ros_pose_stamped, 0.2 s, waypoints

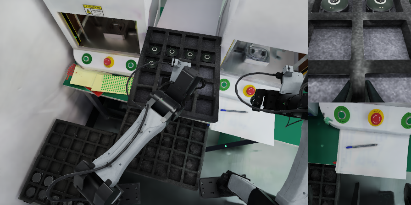R 255 -335 315, 44 -10 -89, -24 -97 -1, 98. L 378 -50 278, 74 -18 -65, -25 -97 -2, 14. Camera 50 48 864, 39 -1 -92, -7 -100 -2
right_pose: {position: {x: 0.2552, y: -0.3350, z: 0.3148}, orientation: {x: 0.965, y: -0.118, z: 0.233, w: 0.022}}
right_gripper: {position: 0.0982}
left_pose: {position: {x: 0.3784, y: -0.0503, z: 0.2784}, orientation: {x: 0.900, y: -0.121, z: 0.417, w: 0.045}}
left_gripper: {position: 0.0142}

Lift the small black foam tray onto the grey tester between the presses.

right_pose: {position: {x: 0.2553, y: -0.3351, z: 0.3150}, orientation: {x: 0.965, y: -0.118, z: 0.233, w: 0.022}}
left_pose: {position: {x: 0.3925, y: -0.0592, z: 0.2881}, orientation: {x: 0.893, y: -0.120, z: 0.430, w: 0.057}}
left_gripper: {position: 0.0000}
